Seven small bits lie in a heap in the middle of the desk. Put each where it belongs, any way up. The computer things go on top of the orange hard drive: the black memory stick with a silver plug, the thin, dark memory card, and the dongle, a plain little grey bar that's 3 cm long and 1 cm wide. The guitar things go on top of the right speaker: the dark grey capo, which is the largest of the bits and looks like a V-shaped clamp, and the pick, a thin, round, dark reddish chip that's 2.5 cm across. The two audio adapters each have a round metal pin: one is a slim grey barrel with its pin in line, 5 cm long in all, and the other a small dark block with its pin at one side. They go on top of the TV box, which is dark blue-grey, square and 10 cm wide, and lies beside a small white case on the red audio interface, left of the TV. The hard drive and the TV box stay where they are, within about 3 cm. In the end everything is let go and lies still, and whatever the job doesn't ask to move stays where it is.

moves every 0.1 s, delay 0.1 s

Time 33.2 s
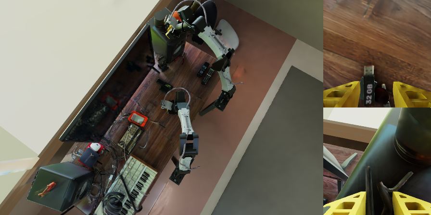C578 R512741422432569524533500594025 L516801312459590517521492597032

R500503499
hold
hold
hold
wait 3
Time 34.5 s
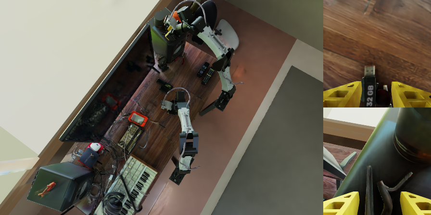C578 R512742422432570524533500594041 L516804311459590514521495598029

R502488497501500502500 L500520495495500500500
R504479495503500503500 L500515496496500500500
R506471493504500505500 L500509497
R508464491505500506500 L500508498498500500500
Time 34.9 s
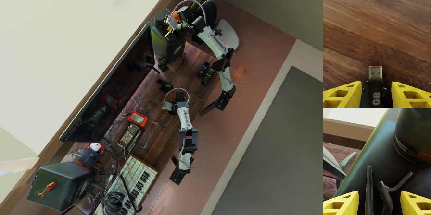C578 R512742422432570524533500594041 L516811309459591508522501598029

R510458490506500507500 L500505498
R509456490506500507500 L500504499
R516455489505500506500
R523454488504500504500
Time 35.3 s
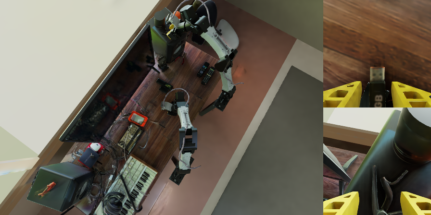C578 R515735419431567525533499594041 L516812309459591507522502598029

R522454489504500505500
R514455494507499507500
R510466498506500506500
R507475500505500505500 L500501500500500500471
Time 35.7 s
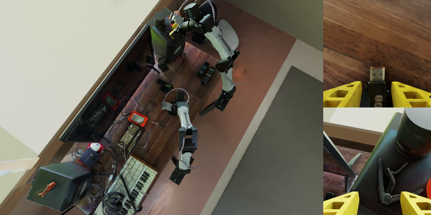C578 R518729417430567525533499594041 L516812309459591507522502598029

R507478500504500504500 L500500500500500500471
R506478500504500504500 L500500500500500500487
R506478500505500504500 L500500500500500500487
R504483500504500503500 L500500500500500500487
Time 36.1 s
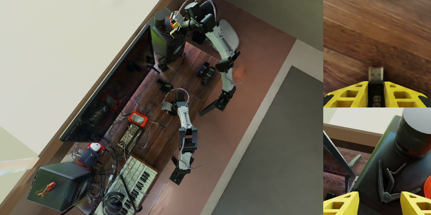C578 R519727416429566526533499594041 L516812309459591507522502598014

R503490500503499502500 L499491502503500500490
R502493500 L499482505505500500490
R501495500 L499474506507500500490
L499467508509500500490
